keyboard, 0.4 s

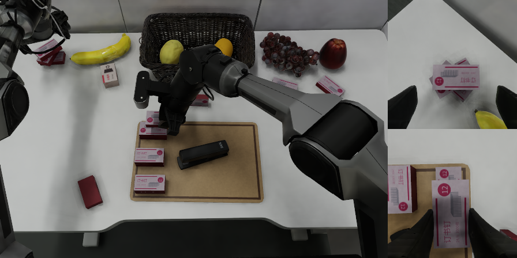R -72 614 343, -39 92 2, 1 -1 100, 36. L -399 604 572, -35 87 36, 72 0 69, 83. Camera 699, 0 89 45, 100 1 0

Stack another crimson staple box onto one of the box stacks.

R> a11 f27 w2 x12 L> a12 f37 w12 x2
